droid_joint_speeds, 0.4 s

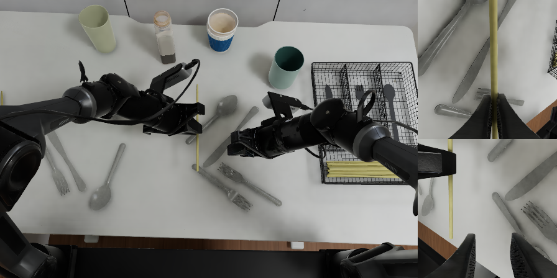R joints 21 92 -41 57 42 -28, 230 -75 130, 2 63 -77, 9 -77 -63, 28. L joints -25 108 -55 -69 40 27, 284 17 108, 1 -67 -74, 2 -74 67, 4. Camera -1 -1 845, 33 -1 -94, 1 -100 2

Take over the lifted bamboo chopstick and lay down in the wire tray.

[0.15, 0.09, -0.10, 0.08, -0.03, 0.15, 0.72, 0.00, 0.00, 0.00, 0.00, 0.00, 0.00, 1.00]
